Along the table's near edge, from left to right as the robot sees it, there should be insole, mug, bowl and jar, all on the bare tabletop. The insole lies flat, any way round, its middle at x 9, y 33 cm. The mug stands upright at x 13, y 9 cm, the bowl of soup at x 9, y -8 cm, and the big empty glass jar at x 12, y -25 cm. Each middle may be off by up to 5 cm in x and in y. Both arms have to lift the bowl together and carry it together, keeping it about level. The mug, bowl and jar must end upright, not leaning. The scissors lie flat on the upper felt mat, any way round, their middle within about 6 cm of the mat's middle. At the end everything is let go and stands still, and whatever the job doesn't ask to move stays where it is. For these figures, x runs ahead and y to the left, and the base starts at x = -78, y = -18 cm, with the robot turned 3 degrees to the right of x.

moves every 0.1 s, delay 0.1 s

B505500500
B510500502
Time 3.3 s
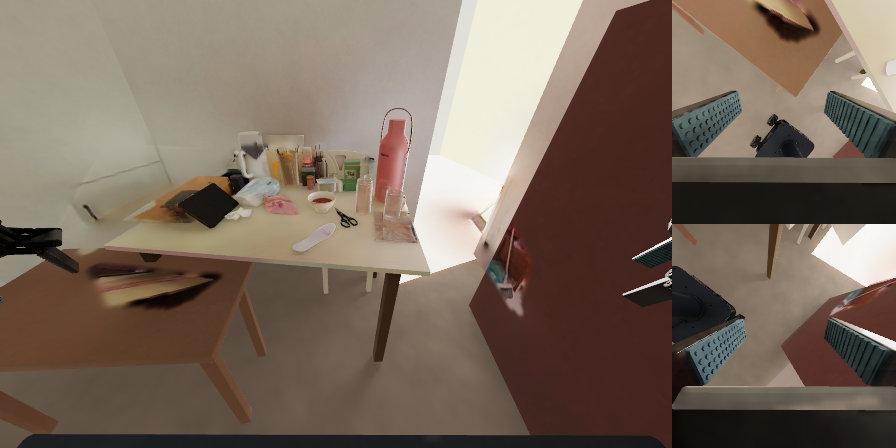C532 R622573313500595531575479563084 L377575314500596529577481561086 E500532

B515500502
B518499503
B519499503
B519499503
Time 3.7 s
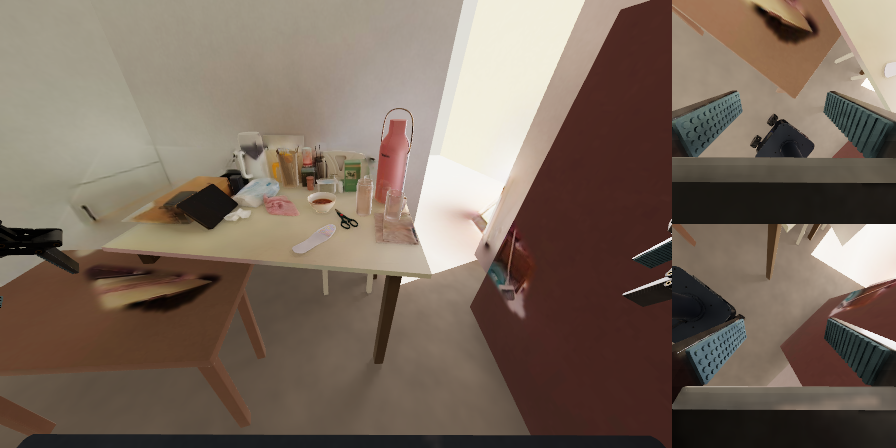C532 R619571312500595531574479564084 L374573312500596529577481561086 E500532

B518499504
B518499504
B518499504
B518499504
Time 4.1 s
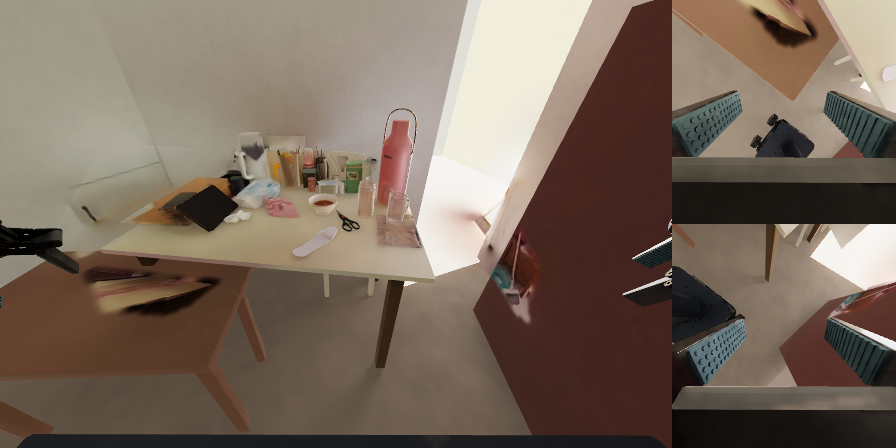C532 R624573313500595531574479564084 L379575313500596529577481561086 E500532

B519499504
B519499504
B519498504
B519498504
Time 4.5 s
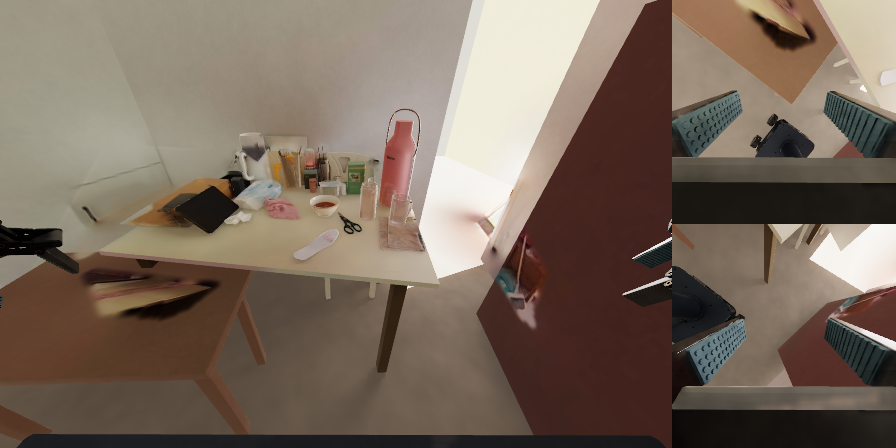C532 R618571318500595531574479564084 L373573318500596529577481561086 E500532

B518498503
B518499504
B518499504
B518499504
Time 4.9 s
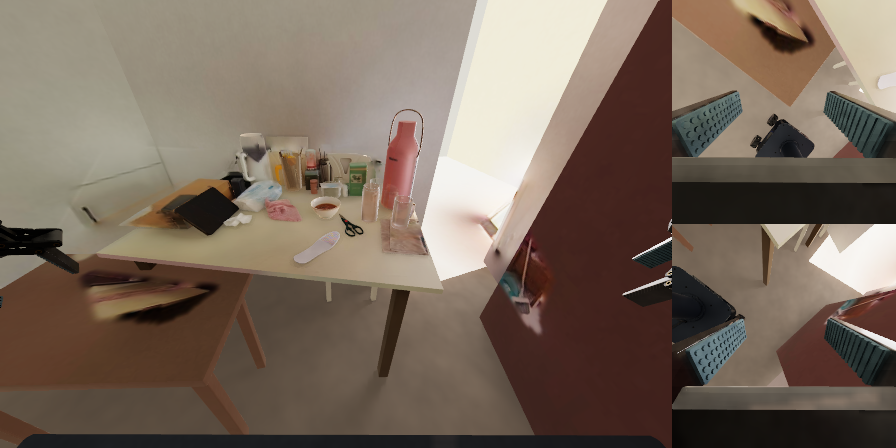C532 R620570316500595531574479564084 L376572315500596529577481561086 E500532

B518499504
B519499504
B519499504
B519499504
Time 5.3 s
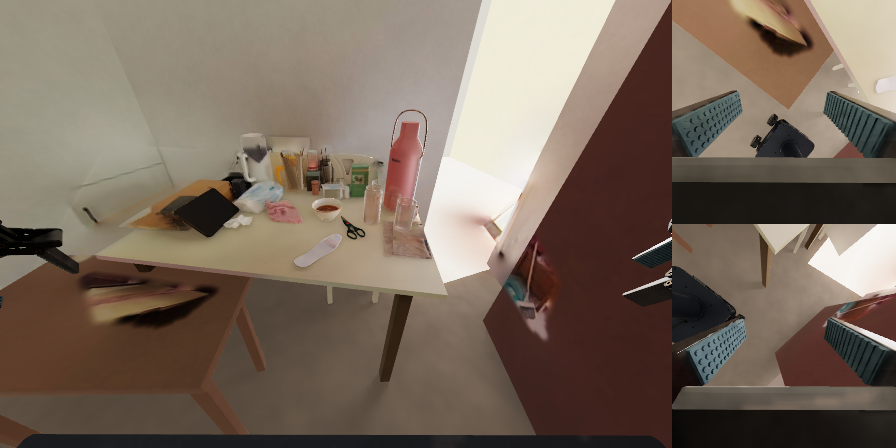C532 R622571312500595531575479563084 L377573314500596529577481561086 E500532

B518499504
B518499504
B518499504
B518499504
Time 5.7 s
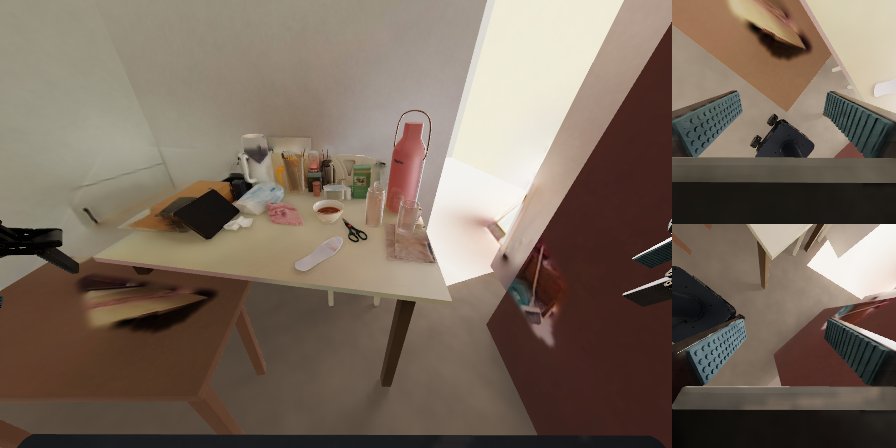C532 R621565312500595531575479563084 L376567314500596529577481560086 E500532

B519499503
B519499503
B519499504
B519499504
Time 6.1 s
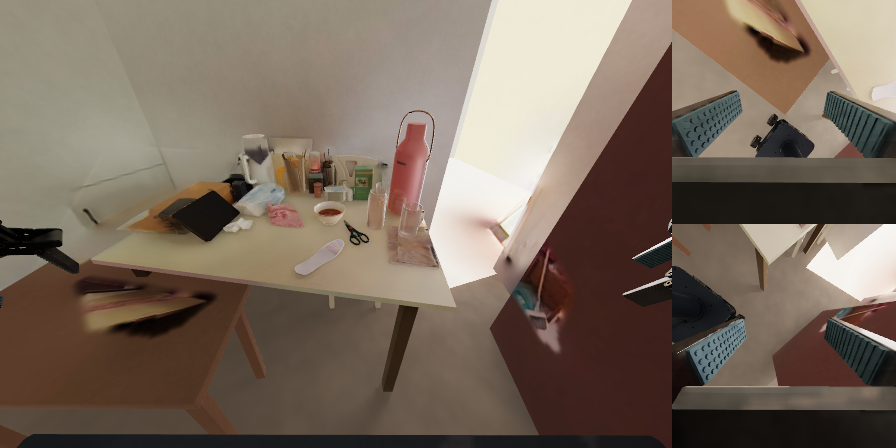C532 R621570314500595531574479564084 L377572312500596529576481562086 E500532

B518499504
B518499504
B518499504
B518500504
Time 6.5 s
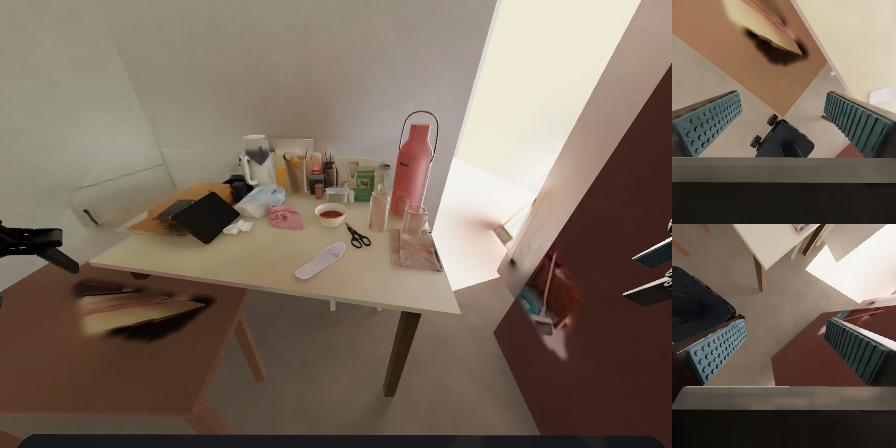C532 R625574313500595531574479564084 L380575311500596529576481562086 E500532

B518500504
B518500504
B519500504
B519500504
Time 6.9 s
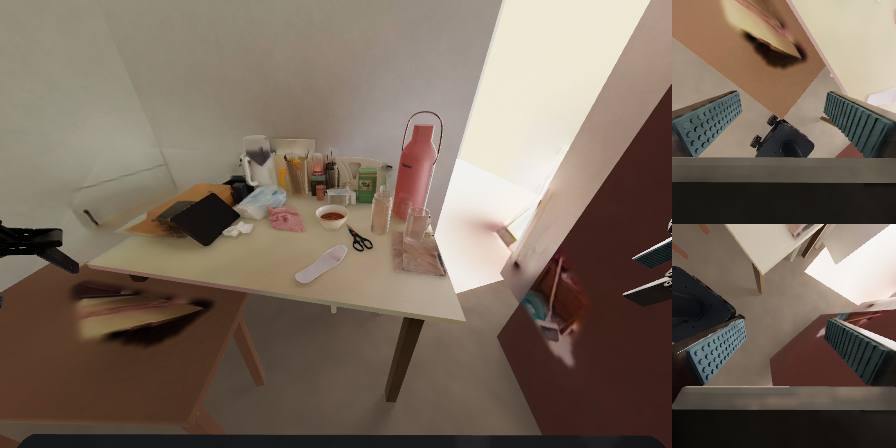C531 R620567313500595531575479563084 L376569315500596529577481561086 E500532

B519500504
B519500504
B518500504
B518500504
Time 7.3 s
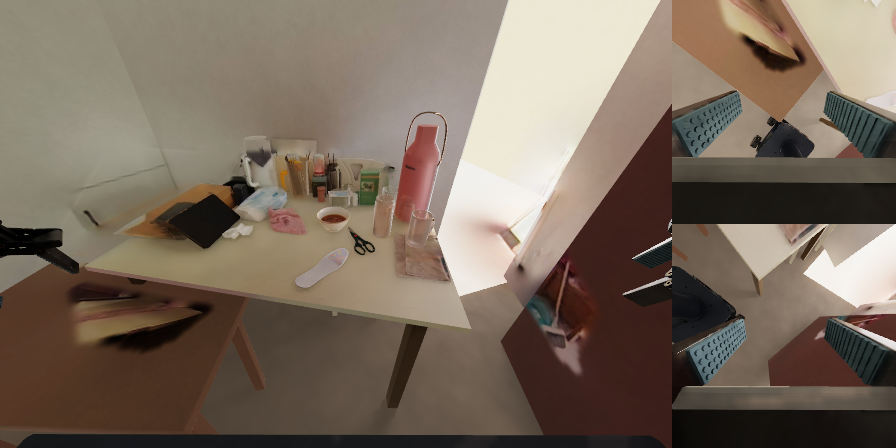C532 R620568312500595531575479563084 L375569314500596529577481561086 E500532

B518500504
B518501504
B519501504
B519501504
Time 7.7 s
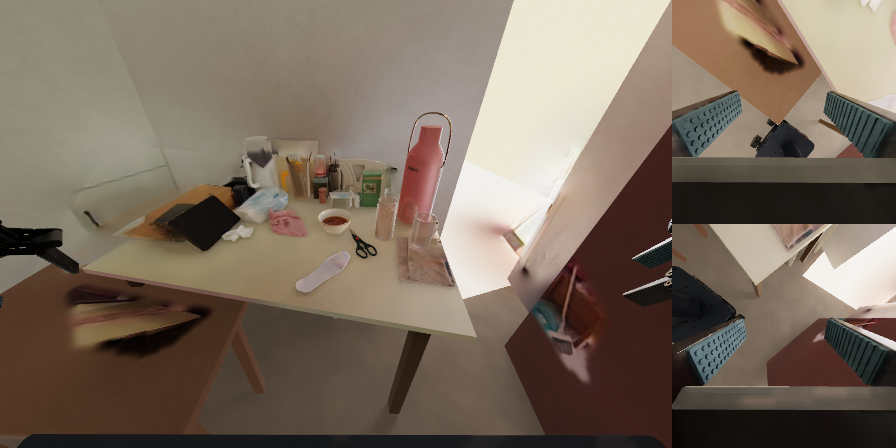C532 R620569313500595531574479564084 L376570312500596529576481562086 E500532

B519500503
B519500504
B518500504
B518500504
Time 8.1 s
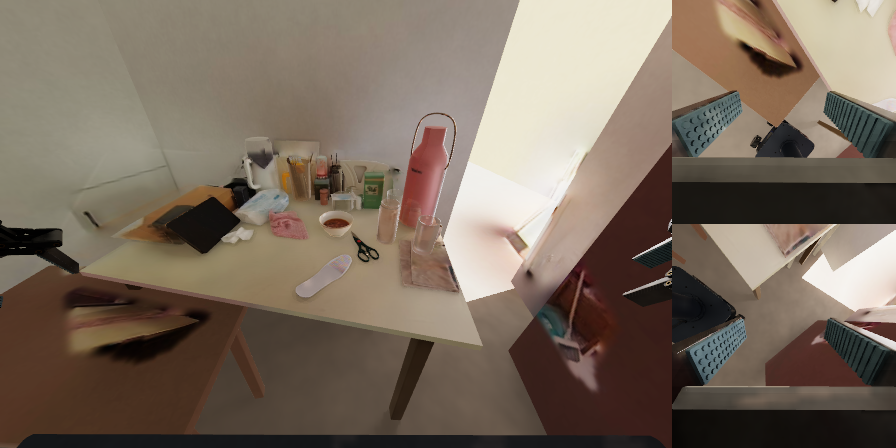C532 R619570312500595531574479564084 L374572313500596529577481561086 E500532

B518500504
B518500504
B519501504
B519501504
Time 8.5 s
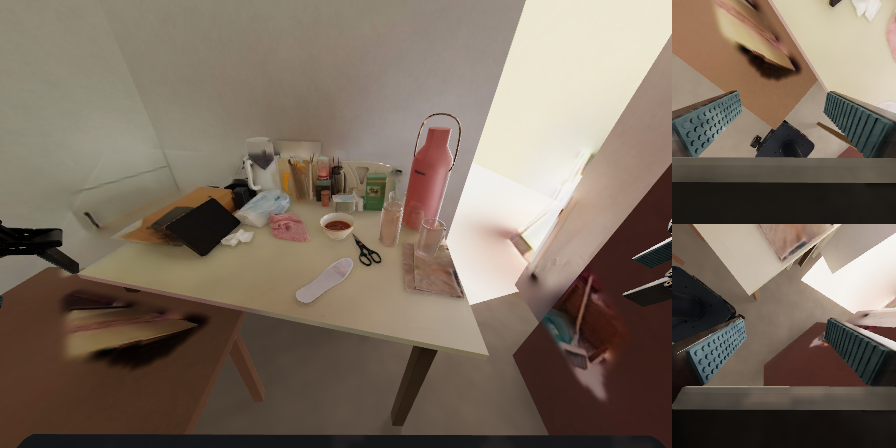C532 R619570318500595531574479564084 L374572318500596529577481561086 E500532

B519501504
B519500504
B518500504
B518500504
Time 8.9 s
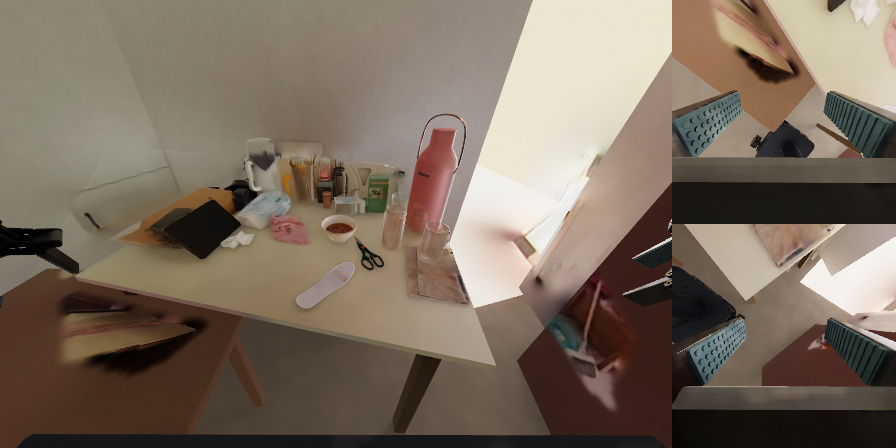C532 R622570313500595531574479564084 L378572313500596529577481561086 E500532

B518500504
B518500503
B519501503
B519501504
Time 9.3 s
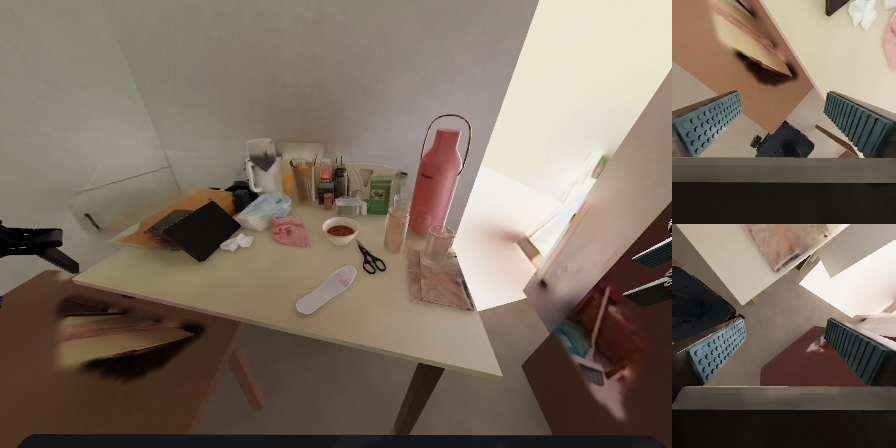C533 R624571308500595531574479564084 L379573306500596529576481562086 E500532

B519501504
B519500504
B518500504
B518500504
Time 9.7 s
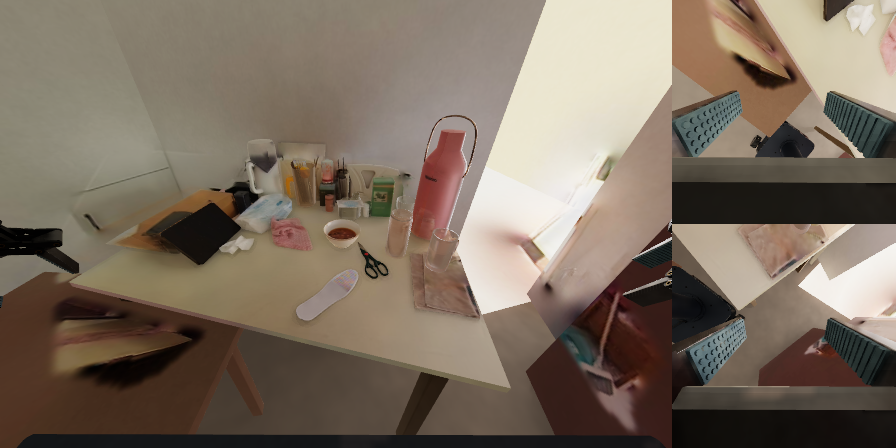C532 R624566315500595531575479563084 L379568318500596529577481561086 E500532

B518500504
B519500504
B519500504
B519501504
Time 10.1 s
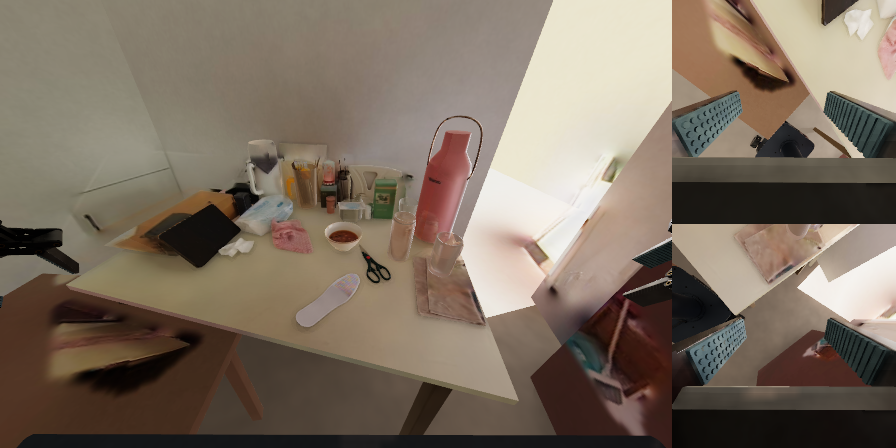C532 R622573312500595531575479563084 L377575313500596529577481561086 E500532

B519501504
B518501504
B518500504
B518500504
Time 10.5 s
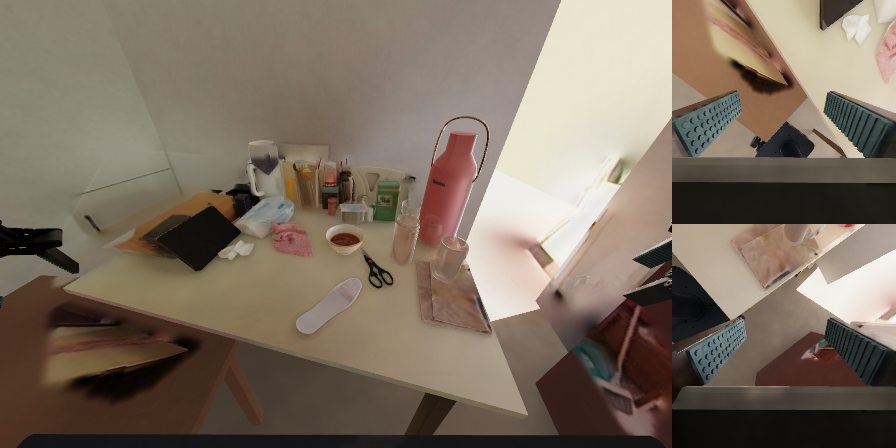C532 R623566311500595531574479564084 L378568311500596529577481561086 E500532

B518500504
B519500504
B519500504
B519500504
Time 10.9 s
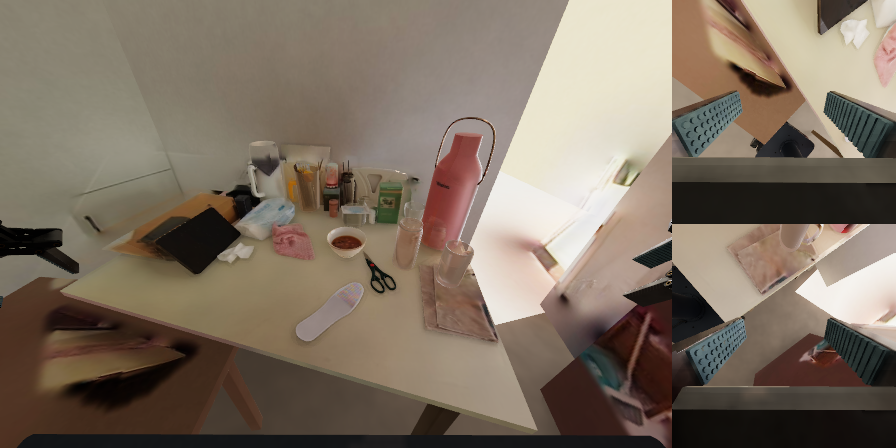C533 R619569315500595531574479564084 L374570313500596529576481562086 E500532

B519501504
B518501504
B518501503
B518500503
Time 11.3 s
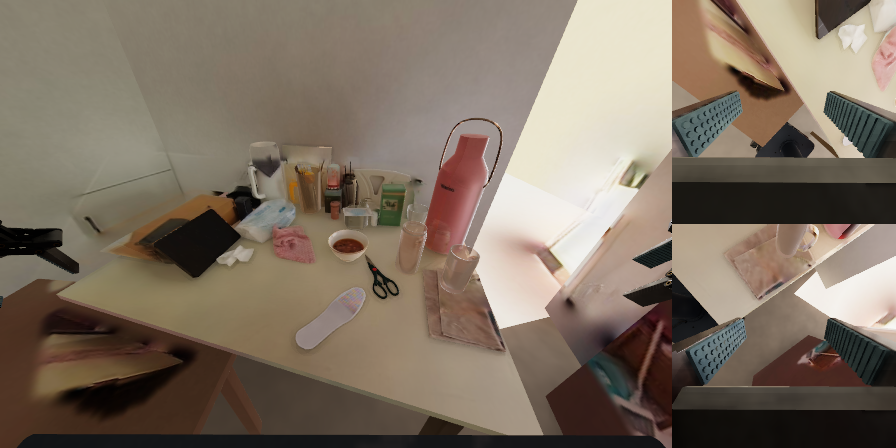C532 R617569309500595531574479563084 L372570310500596529577481561086 E500532

B514500503
B509500502
hold
hold
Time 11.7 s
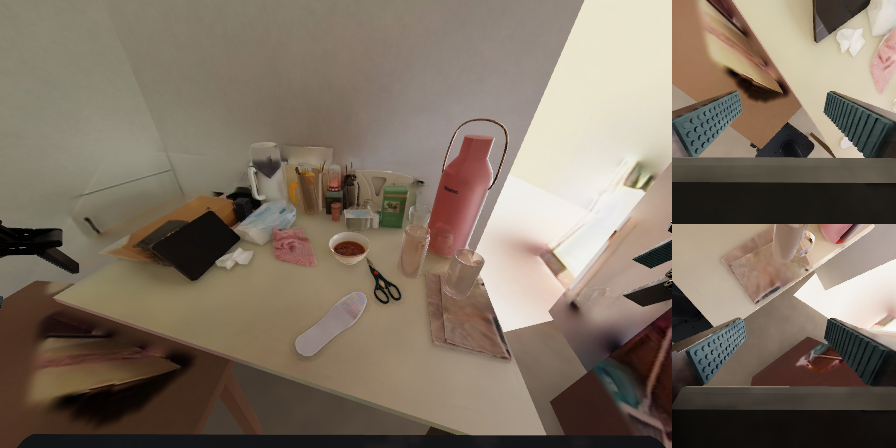C532 R620567313500595531574479564084 L375568313500596529577481561086 E500532

hold
hold
L511504502499496499500
L521509505499492499500
L536515508498487499500
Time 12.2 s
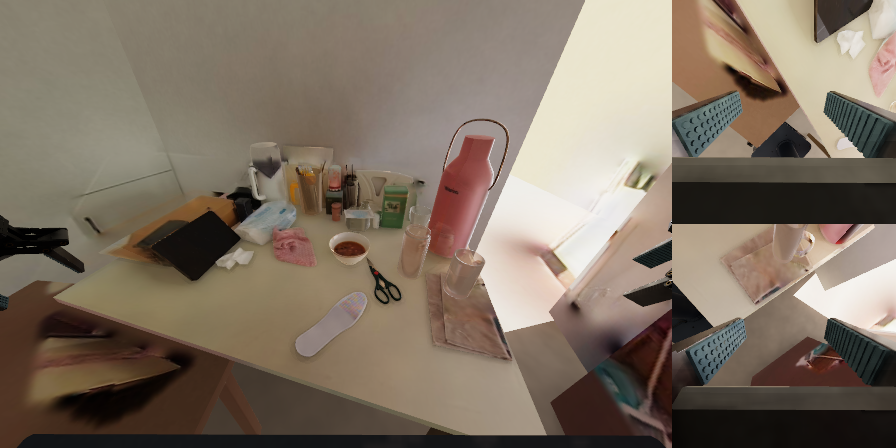C532 R620567312500595531574479564084 L378569314500596529573481565086 E500532

L549519510497482497500
L555522511497481497500
L556523512497480498500
L557524512496481498500
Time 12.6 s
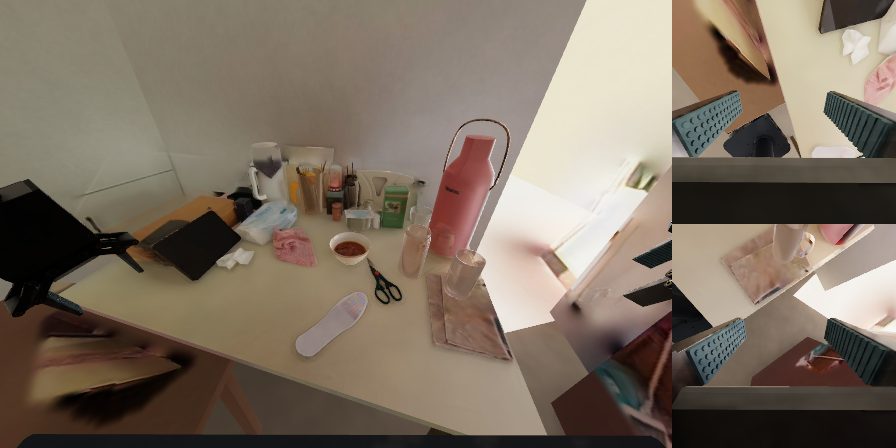C532 R620567312500595531574479564084 L399578319496597525549480585086 E500532

L558524511496481498500
L558523511497480497500
L558524511497480497500
L558524511496480498500
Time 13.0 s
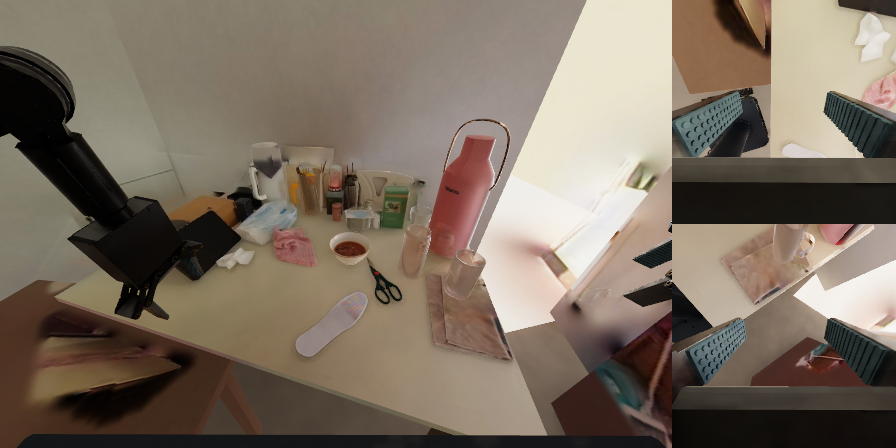C532 R620567313500595531574479564084 L424588324494598518518483597086 E500532

L558523512496480498500
L558523511497480497500
L558524511497480497500
L558524511497480497500
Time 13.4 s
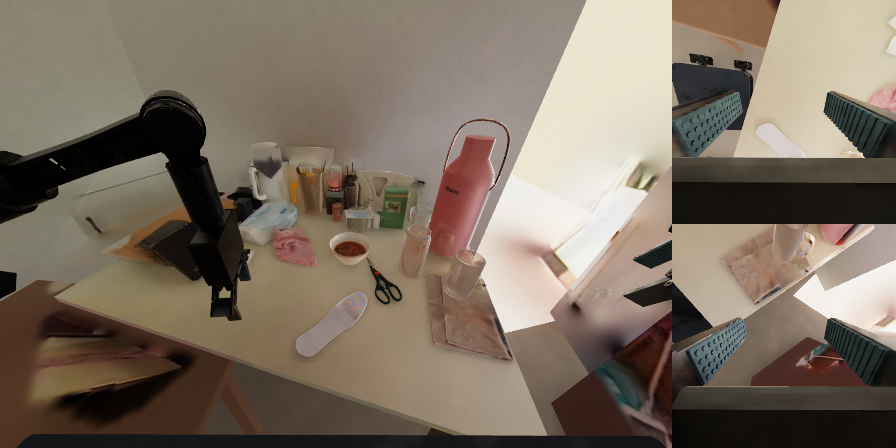C532 R620567313500595531574479563084 L449597329494599511484488598086 E500532

L559524511497479497500
L558523511496480497500
L558523511496480497500
L556523510497480497500
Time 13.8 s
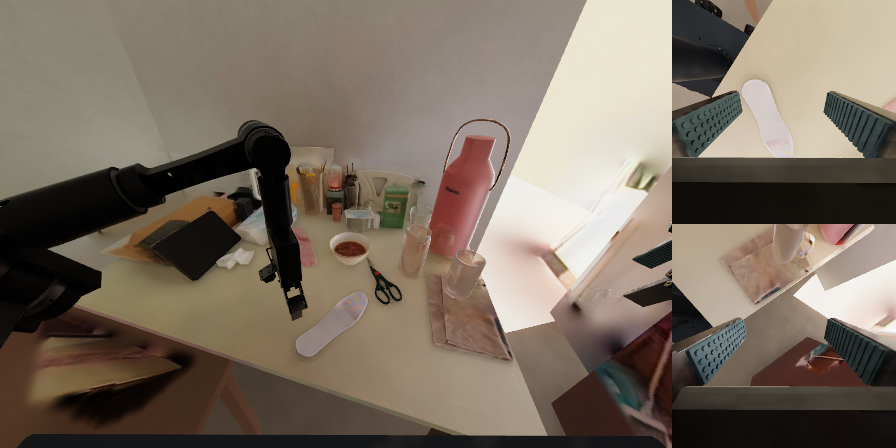C532 R620567312500595531574479563084 L474607334496600504453495588086 E500532

L554522509498481497500
L540516506498487498500
L527511504498491499500
L513506502499495500500
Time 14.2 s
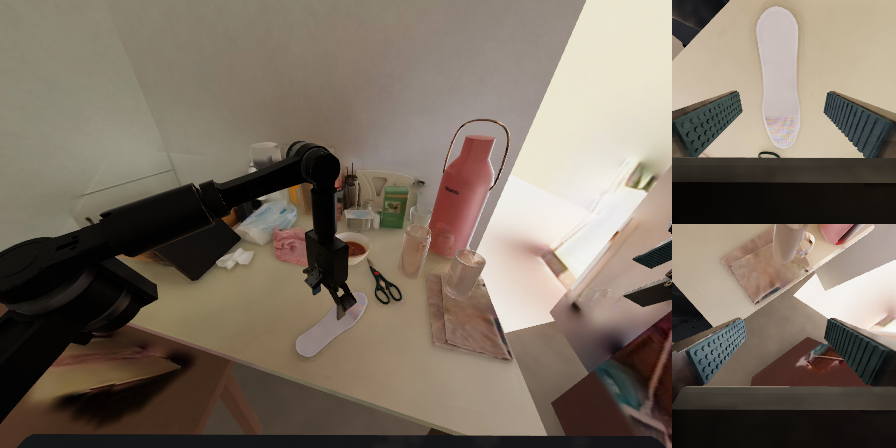C532 R620567312500595531574479563084 L494615338500600500432500574086 E500532

L504502499
hold
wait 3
L497507498
L494515495
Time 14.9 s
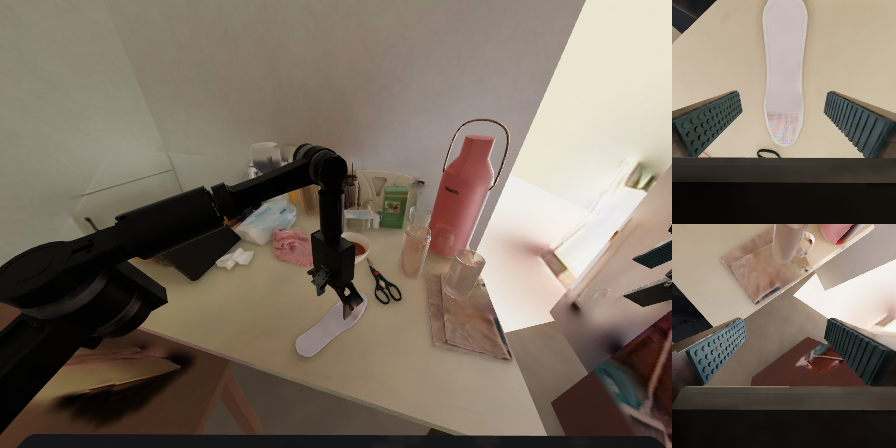C532 R620567312500595531574479563084 L496616338500600500430500572086 E500532

L491524493500501499494
L489531490500501499494
L491530491500500500494
L493527494
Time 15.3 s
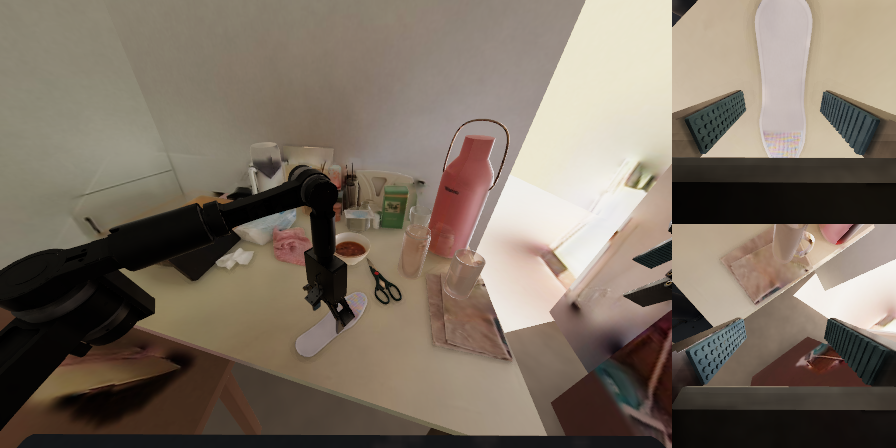C532 R620567312500595531574479563084 L492627335500600500430500572079 E500532

L496520497
L499514499
L500507500
L500502500
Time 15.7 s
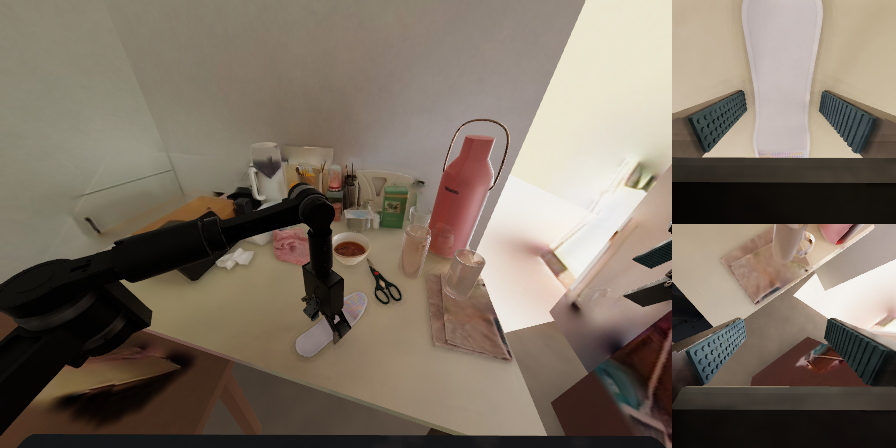C532 R620567312500595531574479563084 L491635334500600500430500572079 E500532

hold
hold
L500501499
L500502499
L501502500
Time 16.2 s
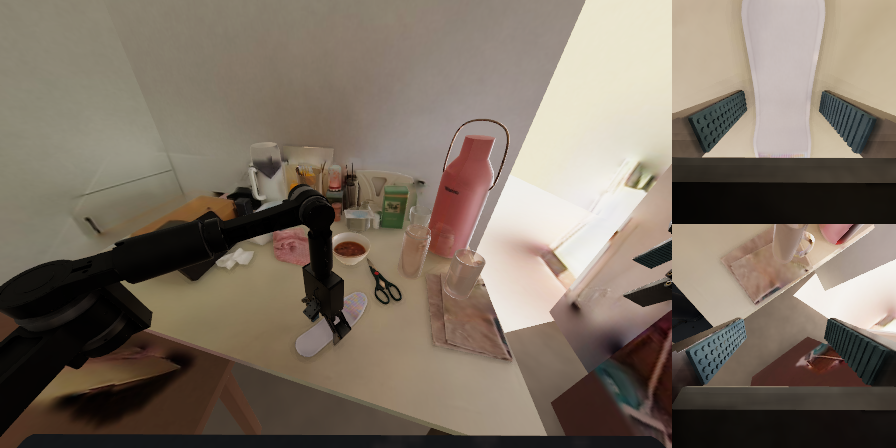C532 R620567312500595531574479563084 L491635334500600500430500572079 E500532

L500502500
L500502500
L500502500
L500502500
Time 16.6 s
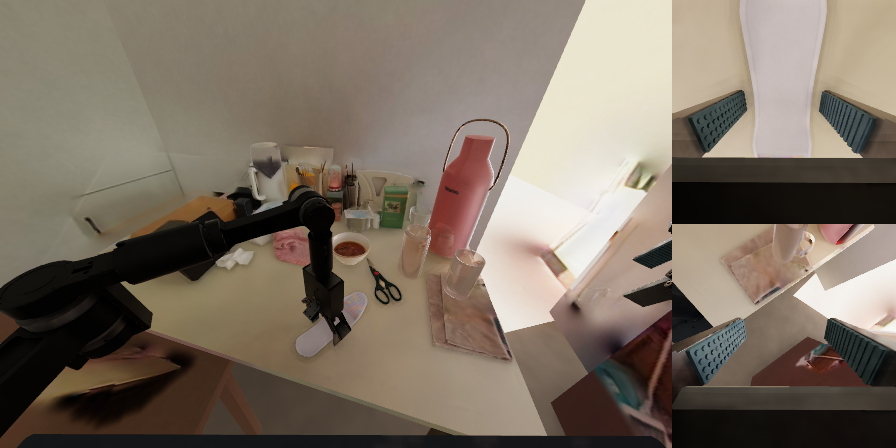C532 R620567312500595531574479563084 L491636334500600500430500572079 E500532

L500502499
L500502499
L500500500
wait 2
L500499500
L500498500
hold
L500498500500500500495
L500496500500500500495
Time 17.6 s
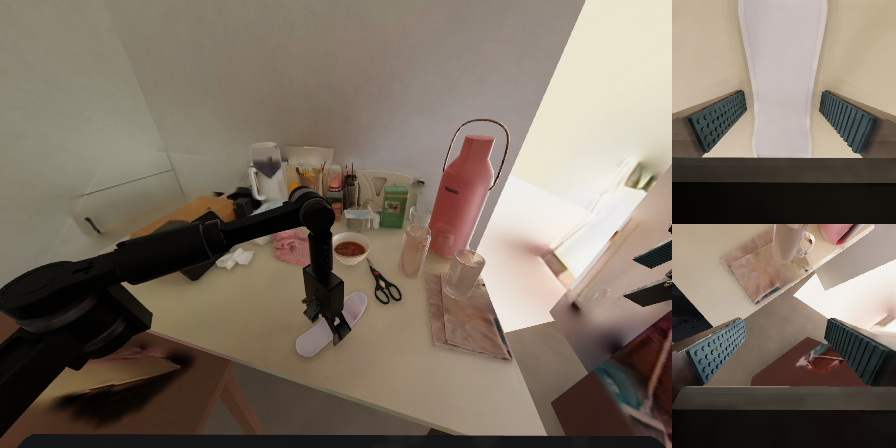C532 R620567312500595531574479563084 L491636334500600500430500572078 E500532

L500497499500500500493
L500499500500500500493
L500500500500500500493
L500500500500500500493
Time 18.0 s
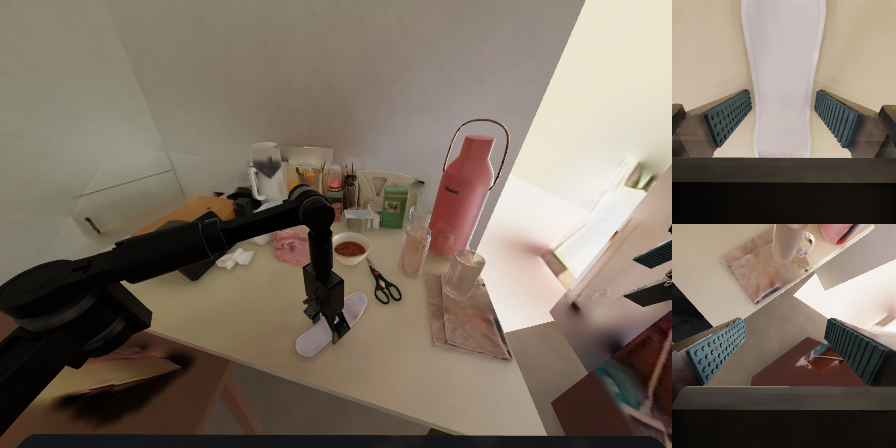C532 R620567313500595531574479563084 L491635334501600500430500572068 E500532

L500500500500500500493
L500500500500500500493
L500500500500500500493
L500500500500500500495
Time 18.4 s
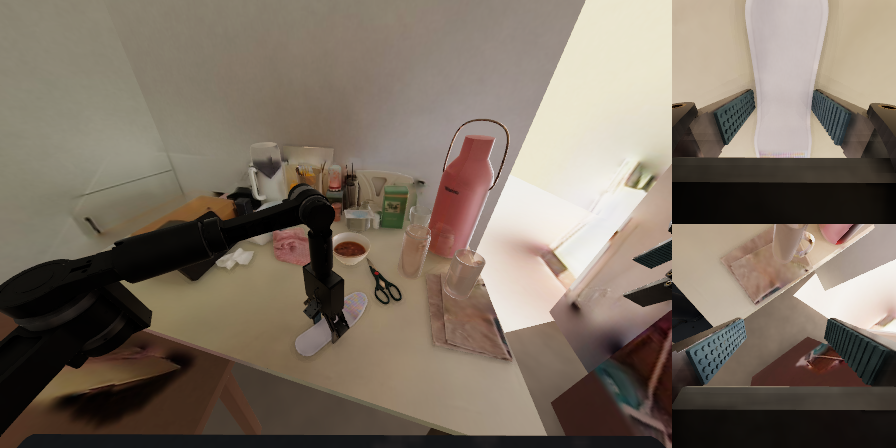C532 R620567313500595531574479563084 L491635334501600500430500572064 E500532

L500500500500500500495
L500490500500500500507
L500479500
L500477500
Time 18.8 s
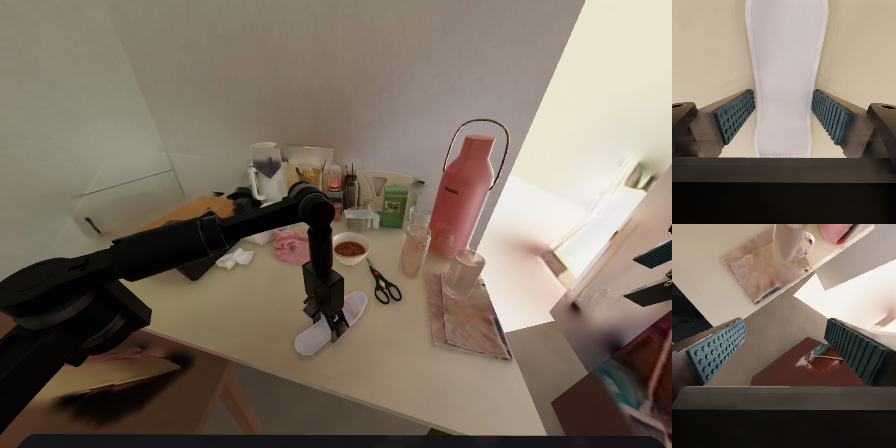C532 R620567313500595531574479563084 L491632334500600500430500572064 E500532

L500478500
L500487500
L500497500
hold
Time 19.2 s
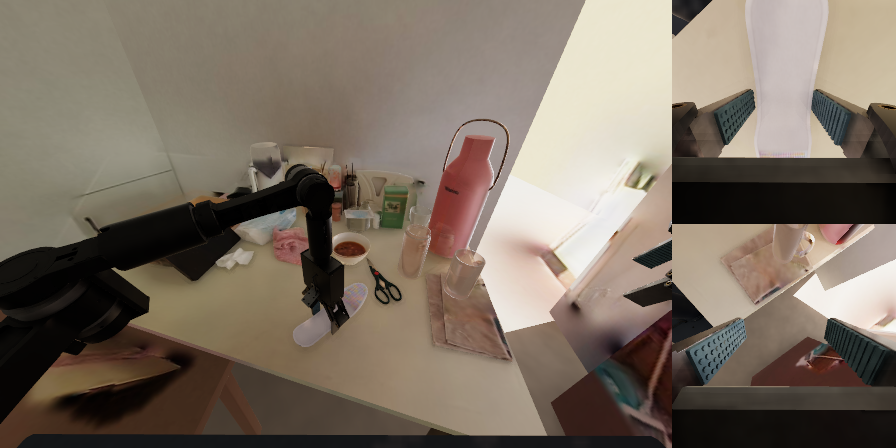C532 R620567313500595531574479563084 L491625334500600501430500571064 E500532

hold
L490499502500503500500
L480499504500505500500
L464498507500508500500
L452498509500511500500
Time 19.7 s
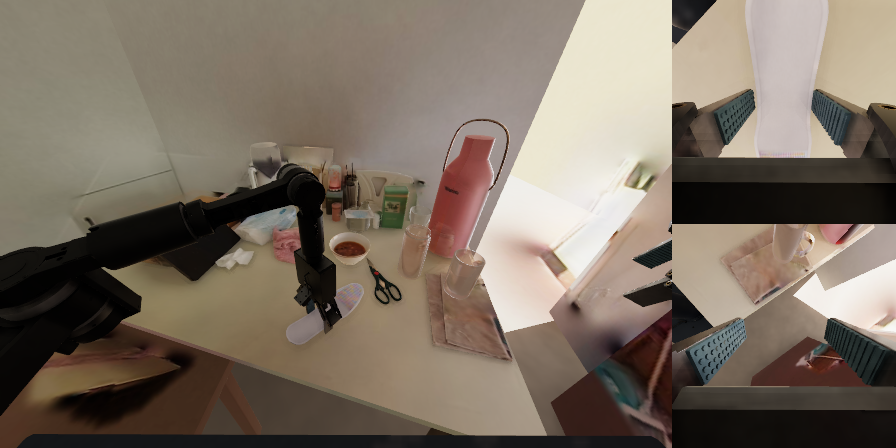C532 R620567312500595531574479563084 L485624335501600500435500576064 E500532

L444498511500512500500
L439498511500513500500
L439498512500512500500
L438499512500513500500
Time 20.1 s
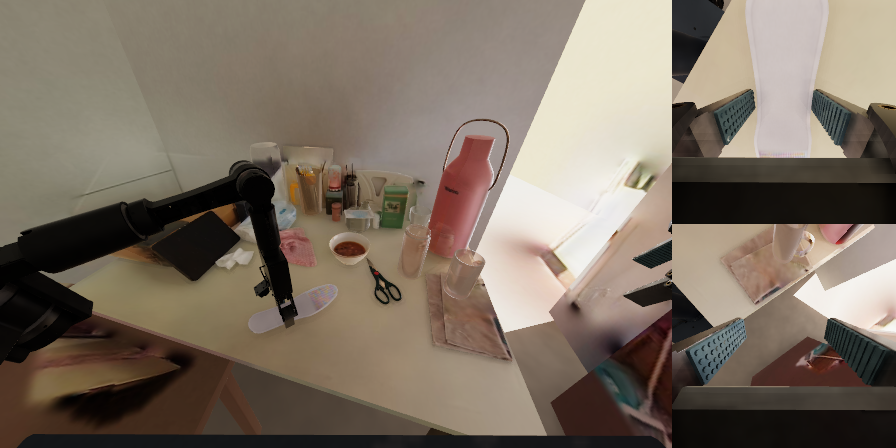C532 R620567313500595531574479563084 L461624339501600500452500588064 E500532

L438499511500513500500
L438500511500512500500
L439500511500513500500
L438500511500513500500
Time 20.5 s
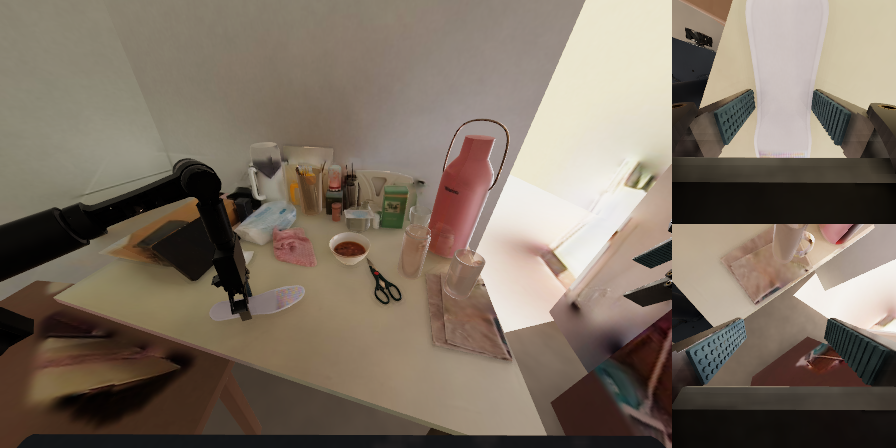C532 R620567313500595531574479563084 L434623344500600500473500596064 E500532

L438501511500512500500
L438501511500512500500
L439500510500513500500
L439500510500513500500
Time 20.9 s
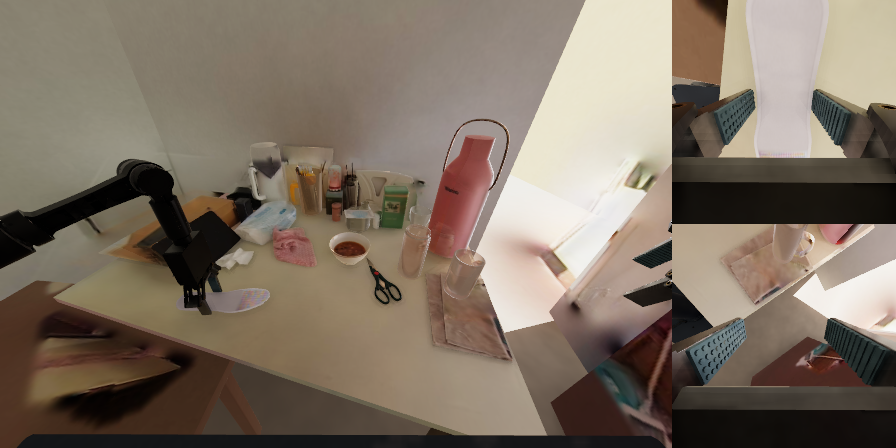C532 R620567313500595531574479563084 L408624349500600500495500600064 E500532

L439501510500512500500
L440501510500513500500
L451505508500510500500
L461510507500507500500
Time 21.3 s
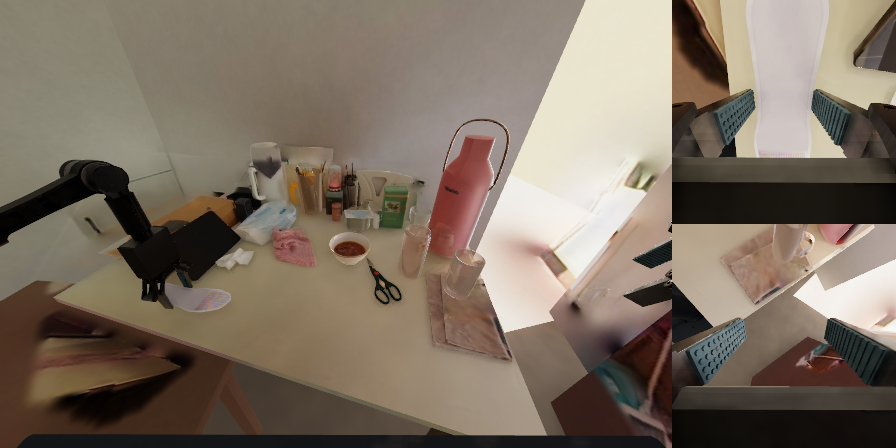C532 R620567313500595531574479564084 L383624353500600500516500599064 E500532

L480517504500504500500
L494523501
L499518499
L500512499
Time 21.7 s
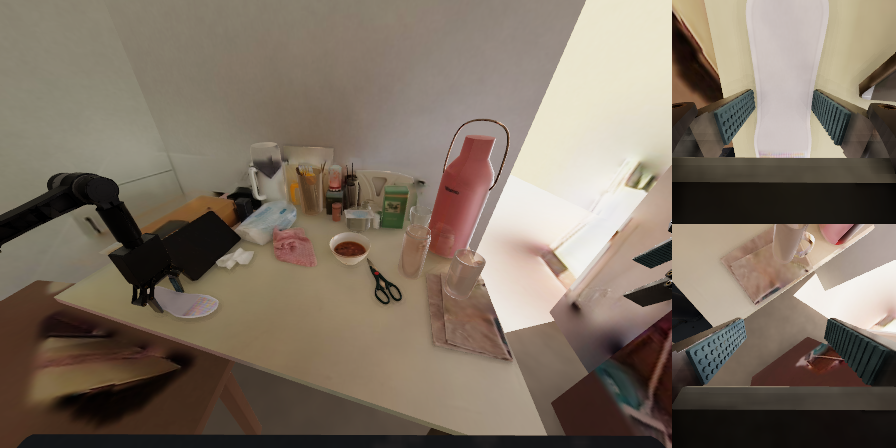C532 R620567312500595531574479563084 L375631354500600500521500598064 E500532

L500506500
hold
hold
hold
